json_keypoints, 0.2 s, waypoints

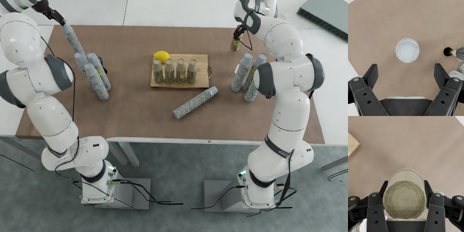R 726 -329 150, 17 18 -97, 70 -71 -1, 52. L 647 611 299, 22 -13 -97, -50 -87 0, 83. Camera -272 -6 1130, 44 2 -90, 3 -100 -1
{"right": {"points": [705.0, -350.3, 266.4, 700.4, -303.2, 150.4, 751.0, -354.1, 149.9]}, "left": {"points": [620.8, 626.1, 415.0, 622.0, 566.3, 299.0, 673.0, 655.3, 299.0]}}

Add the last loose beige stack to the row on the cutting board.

{"right": {"points": [704.7, -348.7, 266.9, 701.3, -302.1, 150.8, 751.4, -352.3, 150.8]}, "left": {"points": [621.0, 626.2, 415.0, 621.9, 566.2, 299.0, 672.9, 655.4, 298.8]}}
